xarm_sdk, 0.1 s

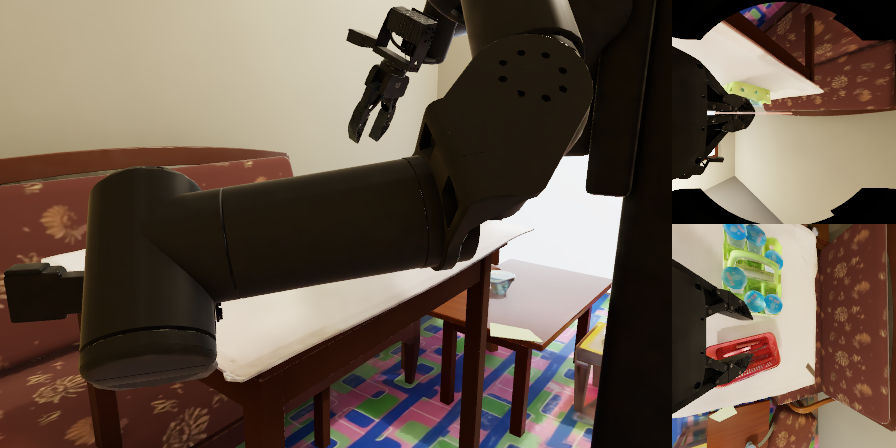R 407 -111 213, 47 -2 -88, -2 -100 1, 66. L 306 443 119, 84 -55 0, 0 0 100, 5. Camera -240 762 272, 63 -74 -23, -77 -64 -1
right.set_servo_cartesian([407.0, -111.0, 212.7, 179.5, -27.8, -1.0])
right.set_gripper_position(516)
left.set_servo_cartesian([305.9, 442.8, 118.6, 90.1, -0.1, 56.7])
left.set_gripper_position(38)

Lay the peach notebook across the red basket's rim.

right.set_servo_cartesian([395.0, -187.4, 221.8, 179.7, -28.0, -1.7])
right.set_gripper_position(523)
left.set_servo_cartesian([304.6, 437.8, 129.6, 89.9, -0.5, 56.9])
left.set_gripper_position(0)
